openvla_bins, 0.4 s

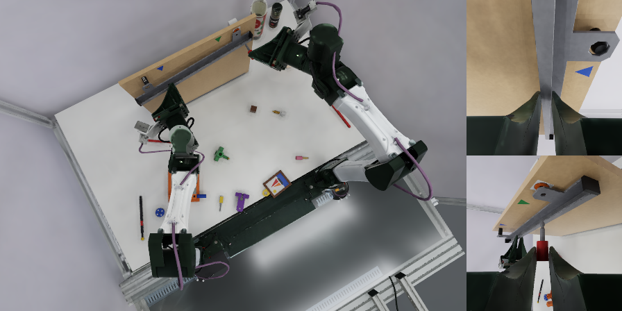R 63 -292 672, -80 -52 32, 44 -13 89, 13. L -188 -202 715, -49 -87 11, 1 -13 -99, 12. Camera 958, 1 -12 -99

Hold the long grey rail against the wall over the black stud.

128 128 128 128 128 128 0 129 128 129 128 129 128 0
